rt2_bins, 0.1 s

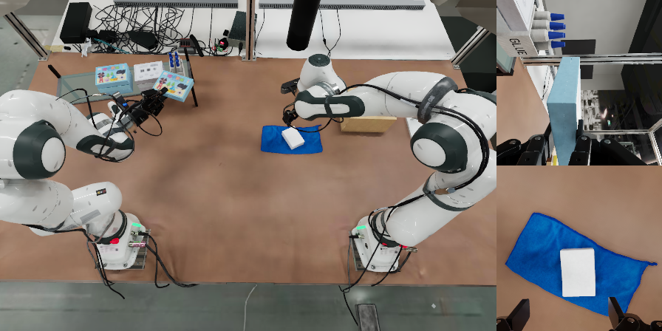R 450 -206 165, -1 1 -100, 44 -90 -2, 88. L 492 343 292, 73 -68 2, -1 1 100, 27. Camera -204 25 1159, 40 -2 -91, 1 -100 2

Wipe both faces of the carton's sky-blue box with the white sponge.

0 128 128 128 128 128 128 1 132 139 129 128 128 134 255
